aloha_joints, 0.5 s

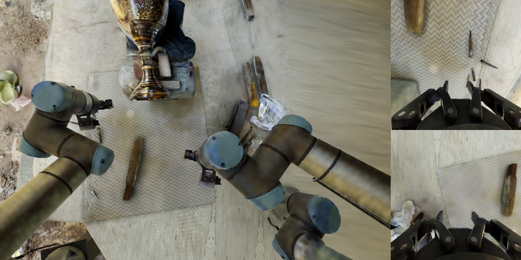R joints 126 -92 116 -114 -90 56, 281 -110 167, 0 1 -100, 34 94 1, 78. L joints 52 -72 109 -141 -82 -33, 577 237 95, 26 -2 -97, 6 100 -1, 56. Camera 267 -7 820, 18 -15 -97, -22 -97 11
[0.906, -1.251, 1.903, -2.456, -1.438, -0.584, 0.64, 2.191, -1.610, 2.021, -1.988, -1.579, 0.984, 0.89]

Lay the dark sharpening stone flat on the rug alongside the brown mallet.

[1.194, -1.051, 1.658, -2.404, -1.571, -0.411, 0.64, 2.191, -1.610, 2.021, -1.988, -1.579, 0.984, 0.89]
